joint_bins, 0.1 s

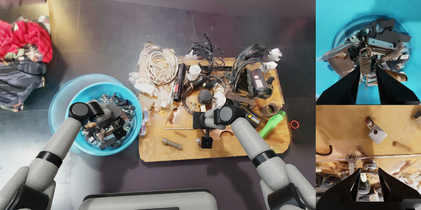R joints -30 35 -39 -71 -95 -54 -34, 468 -234 43, 14 -1 -99, 7 100 0, 45. L joints -31 21 -38 -61 -65 -33 -64, 489 157 39, 0 0 -100, -58 82 0, 36. Camera 262 -2 891, 33 -5 -94, -4 -100 4

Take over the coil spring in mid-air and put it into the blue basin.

129 124 129 133 122 128 132 134 128 127 129 130 127 127 129 0
